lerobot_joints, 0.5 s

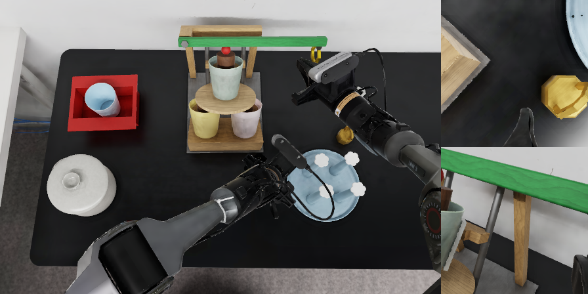R joints 0 119 -61 -45 -41 27, 519 -189 215, 82 46 -34, 49 -87 0, 0. L joints -56 136 -96 6 32 -13, 307 -132 75, 24 -27 -93, -75 -66 0, 61. Camera 149 -6 859, 28 -1 -96, -2 -100 0
{"right_j1.pos": 0.5, "right_j2.pos": 118.8, "right_j3.pos": -61.4, "right_j4.pos": -45.1, "right_j5.pos": -41.2, "right_j6.pos": 27.1, "right_grip.pos": 0, "left_j1.pos": -56.0, "left_j2.pos": 136.0, "left_j3.pos": -95.6, "left_j4.pos": 6.1, "left_j5.pos": 31.7, "left_j6.pos": -13.0, "left_grip.pos": 61}

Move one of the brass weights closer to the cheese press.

{"right_j1.pos": 0.5, "right_j2.pos": 118.8, "right_j3.pos": -61.4, "right_j4.pos": -45.3, "right_j5.pos": -41.2, "right_j6.pos": 27.1, "right_grip.pos": 0, "left_j1.pos": -56.2, "left_j2.pos": 136.5, "left_j3.pos": -95.4, "left_j4.pos": 6.3, "left_j5.pos": 32.6, "left_j6.pos": -13.2, "left_grip.pos": 60}
